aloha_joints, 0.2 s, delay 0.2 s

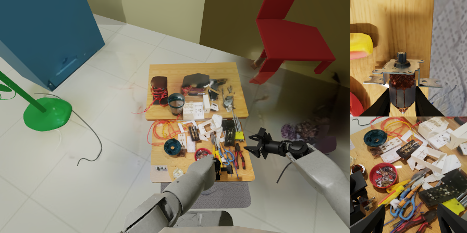R joints 9 -44 17 86 -15 -6 41, 470 -301 255, 44 63 -64, 82 -57 0, 61. L joints 15 -5 -54 -41 -38 28 40, 369 -155 29, -2 -20 -98, -100 0 2, 28. Torso joints -414. Base. Camera 158 59 1059, 50 0 -86, -1 -100 -1
[0.266, -0.082, -0.951, -0.719, -0.657, 0.491, 0.691, 0.31, 0.160, -0.769, 0.299, 1.493, -0.255, -0.100, 0.708, 0.67, -0.414, 0.000, 0.000, 0.000]

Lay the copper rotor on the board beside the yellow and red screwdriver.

[0.292, -0.084, -1.003, -0.692, -0.579, 0.483, 0.662, 0.20, 0.160, -0.769, 0.299, 1.493, -0.255, -0.100, 0.708, 0.69, -0.414, 0.000, 0.000, 0.000]
